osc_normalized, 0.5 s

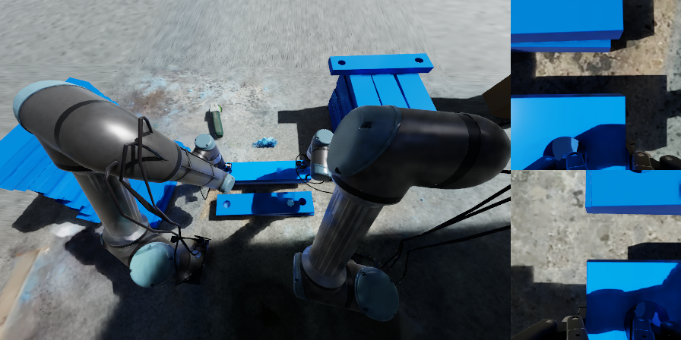R 487 -210 90, -1 0 -100, -11 99 0, 38. L 436 258 88, -1 -1 -100, -10 100 -1, 38. Camera 84 -10 968, 40 9 -91, 10 -99 -5

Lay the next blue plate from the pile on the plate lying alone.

[0.020, 0.005, -0.063, 0.000, 0.000, 0.000, 1.00, 0.022, 0.004, -0.065, 0.000, 0.000, 0.000, 1.00]
